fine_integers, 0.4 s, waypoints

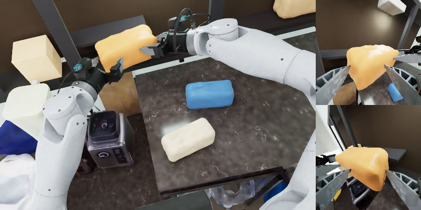R 614 -62 354, 59 75 -30, 71 -66 -24, 83. L 585 71 350, 86 -49 -16, -47 -87 13, 83. Camera -14 3 876, 59 -6 -81, -23 -97 -10
61397,-6227,35385,-20033,-6752,-12982,8260,58480,7148,34966,20856,-4066,17082,8260

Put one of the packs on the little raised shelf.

64541,-3107,39023,-19964,-6731,-13159,8199,62274,8708,38499,20709,-4159,17028,8260
